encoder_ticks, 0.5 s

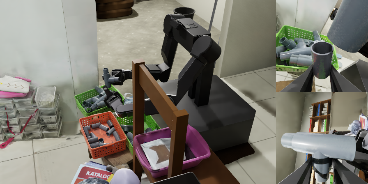R joints -11 1 4 -91 -114 -5 48, 474 -52 290, 56 75 36, 8 39 -92, 36. L joints 44 -9 -39 43 62 -64 -42, 500 -37 184, -2 -95 -30, -91 -11 40, 28. Camera 859 1489 1279, -28 -78 -56, -94 34 0
1923,2054,2089,1015,756,1993,2592,36,2550,1949,1604,2535,2757,1325,1573,28

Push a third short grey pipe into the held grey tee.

1923,2054,2089,1015,756,1993,2592,1,2531,1940,1607,2576,2809,1344,1545,0
